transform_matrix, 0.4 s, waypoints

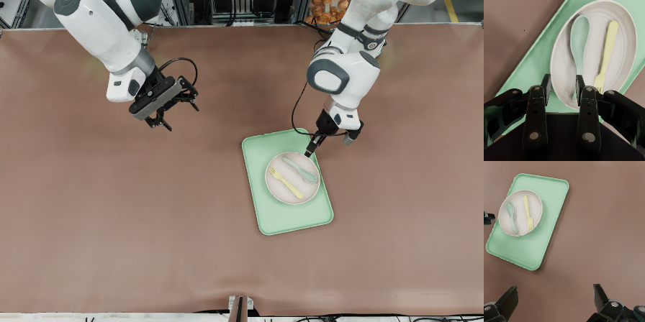R 480 -147 307, 17 37 -92, 53 -82 -23, 86. L 488 252 82, 38 -28 -88, 70 -53 47, 32. Camera 828 27 937, -34 -2 -94, 0 100 -2
right matrix: 0.832 0.530 0.166 0.480 0.446 -0.816 0.367 -0.147 0.331 -0.231 -0.915 0.307; gripper: 0.086
left matrix: 0.598 0.704 0.383 0.488 0.802 -0.530 -0.276 0.252 0.009 0.472 -0.881 0.082; gripper: 0.032

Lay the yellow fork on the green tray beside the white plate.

right matrix: 0.832 0.530 0.167 0.480 0.446 -0.816 0.367 -0.147 0.331 -0.231 -0.915 0.307
left matrix: 0.686 0.726 0.052 0.572 0.728 -0.685 -0.038 0.184 0.008 0.064 -0.998 0.141; gripper: 0.031
